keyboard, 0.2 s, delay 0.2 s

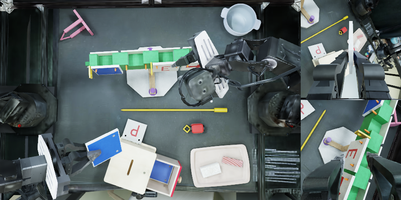R 64 547 94, -68 74 -3, -46 -39 80, 32. L -137 504 -101, 76 64 5, 57 -64 -51, 7. Camera 862, -1 100 4, 100 1 0

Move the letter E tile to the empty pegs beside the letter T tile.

R> f5 w13 k8 e8 L> a6 s2 i5 e5 x7
